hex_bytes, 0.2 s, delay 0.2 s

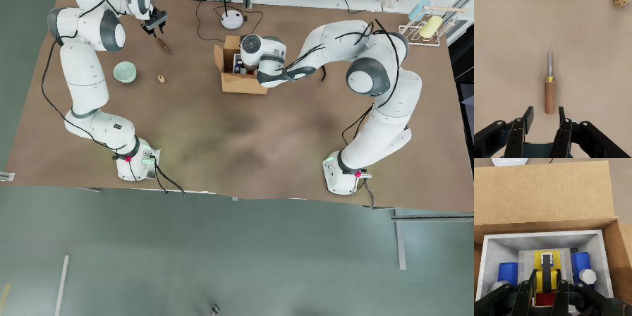R 78 1071 764, 6 93 37, 100 -2 -10, 31. L -433 1115 1016, 0 100 0, -77 0 -64, 42. Camera 1201, 1 97 26, 100 -1 0

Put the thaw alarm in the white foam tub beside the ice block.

802805802800800800FFF800800800800800800862
